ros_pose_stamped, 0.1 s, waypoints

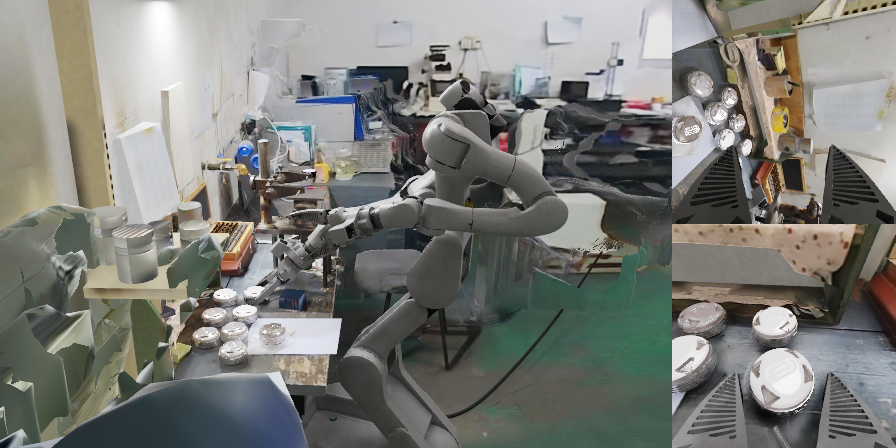R 642 17 25, 67 33 -67, 43 -90 0, 111. L 364 252 362, 94 -2 -35, 35 -3 94, 119. Camera -328 1662 974, 36 -87 -34, -92 -38 0
right_pose: {position: {x: 0.6421, y: 0.0172, z: 0.0252}, orientation: {x: -0.891, y: -0.203, z: -0.397, w: 0.092}}
right_gripper: {position: 0.1109}
left_pose: {position: {x: 0.3641, y: 0.2521, z: 0.3617}, orientation: {x: 0.592, y: 0.571, z: 0.403, w: 0.402}}
left_gripper: {position: 0.1187}

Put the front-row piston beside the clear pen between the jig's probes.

right_pose: {position: {x: 0.6421, y: 0.0176, z: 0.0258}, orientation: {x: -0.889, y: -0.206, z: -0.398, w: 0.093}}
right_gripper: {position: 0.0513}
